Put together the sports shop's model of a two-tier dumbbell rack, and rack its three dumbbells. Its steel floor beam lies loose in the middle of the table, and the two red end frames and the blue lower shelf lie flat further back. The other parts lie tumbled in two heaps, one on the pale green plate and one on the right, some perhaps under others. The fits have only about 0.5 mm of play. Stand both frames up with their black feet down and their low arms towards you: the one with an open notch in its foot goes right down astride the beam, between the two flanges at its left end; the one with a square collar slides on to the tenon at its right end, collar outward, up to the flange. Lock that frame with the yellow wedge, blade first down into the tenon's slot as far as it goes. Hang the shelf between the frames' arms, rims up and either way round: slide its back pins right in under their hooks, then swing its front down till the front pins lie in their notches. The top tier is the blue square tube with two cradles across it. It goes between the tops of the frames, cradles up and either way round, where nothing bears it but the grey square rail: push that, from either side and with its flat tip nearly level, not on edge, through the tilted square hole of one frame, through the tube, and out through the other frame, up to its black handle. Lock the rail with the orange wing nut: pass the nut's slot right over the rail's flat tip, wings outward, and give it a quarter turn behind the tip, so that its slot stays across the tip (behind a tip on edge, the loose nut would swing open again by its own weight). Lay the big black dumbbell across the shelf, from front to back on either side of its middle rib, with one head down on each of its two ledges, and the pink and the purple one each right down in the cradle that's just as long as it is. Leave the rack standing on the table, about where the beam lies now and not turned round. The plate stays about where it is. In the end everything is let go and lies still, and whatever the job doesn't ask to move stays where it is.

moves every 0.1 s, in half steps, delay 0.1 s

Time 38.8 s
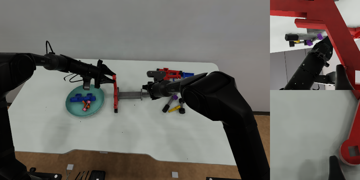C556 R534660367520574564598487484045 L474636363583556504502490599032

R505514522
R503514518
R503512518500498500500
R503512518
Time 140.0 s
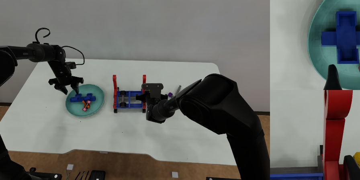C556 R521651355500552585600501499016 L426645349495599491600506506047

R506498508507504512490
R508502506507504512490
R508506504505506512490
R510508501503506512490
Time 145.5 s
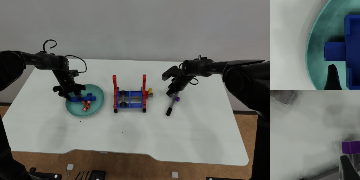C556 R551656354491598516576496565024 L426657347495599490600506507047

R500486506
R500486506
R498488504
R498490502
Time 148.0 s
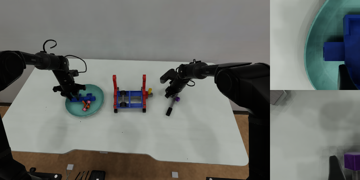C556 R551664357493598517573494568045 L426657347495599490600505507027

R496518506
R498512504
R498510504
R498510502
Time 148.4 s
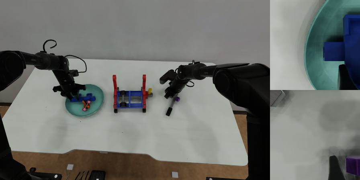C556 R550665357493598517573494568045 L426657347495599490600505507027

R498510502
R498508502
R498506502
hold
hold
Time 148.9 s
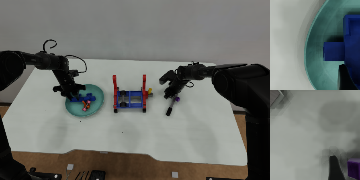C556 R550666357493598517574494567045 L426657347495599490600505507027

hold
hold
R500500500500498500460
R500500500500498500460
R500500500500498500469
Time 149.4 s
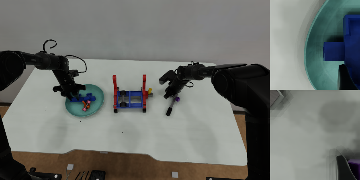C556 R550666357493598517574494567028 L426657347495599490600505507027

R502500500500500500476
R502500500500500500476
R500500500500500500476
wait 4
R506474494
R509450489498500502490
R533440482498494506490
R557434483503490510490
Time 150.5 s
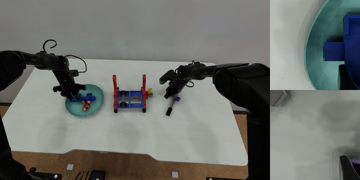C556 R550664357493598517573494568025 L426657347495599490600505507027

R569442482505488512490
R577458478505488514490
R577470474503486514490
R575478472503484516490
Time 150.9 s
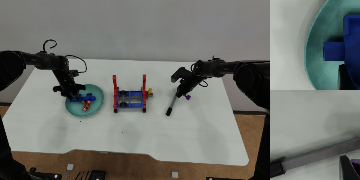C556 R561657354486597517568497573025 L426657347495599490600505507027

R574490470505484516490
R572498470505484516490
R565502472507486516490
R547500477505490512490
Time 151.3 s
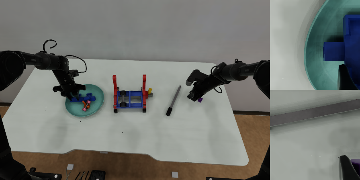C556 R574657350477596519562499579025 L426657347495599490600505507027

R531510484503492510490
R517518489500494508490
R513524489500496508490
R512520491500496506490
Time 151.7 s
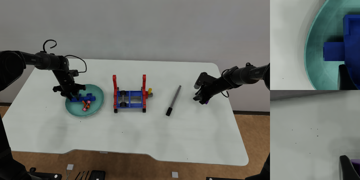C556 R580659349473594520558499582025 L426657347495599490600505507027

R512514495
R512512497
R512510499502500504490
R512510501
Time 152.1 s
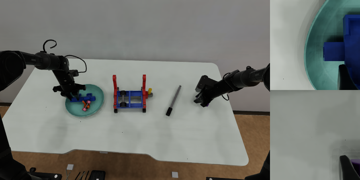C556 R582663347471594519556500583025 L426657347495599490600505507027

R512508503
R510504503
R506500504
R504496504
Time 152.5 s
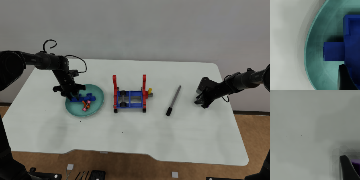C556 R583665347471594519555500584025 L426657347495599490600505507027

R502494504
R502494504
R502496502
R500496502
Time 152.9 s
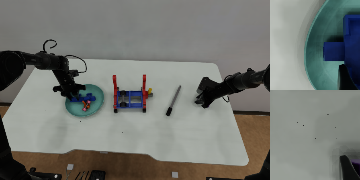C556 R583665348471593520556500583025 L426657347495599490600505507027

hold
hold
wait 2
R498504498500498502490
R498510498502498504490
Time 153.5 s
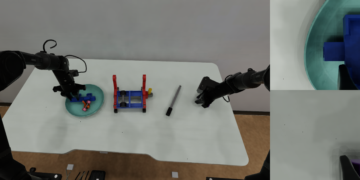C556 R584665348470593521556500583025 L426657347495599490600505507027

R500516498
R500516498
R500514496
R500510498
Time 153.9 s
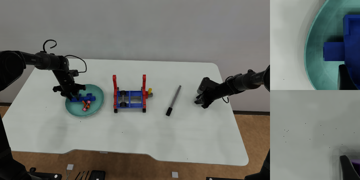C556 R583666348468592521555500583025 L426657347495599490600505507027

R502506498
R502506498
R502506498
R502506498
R502504500
hold
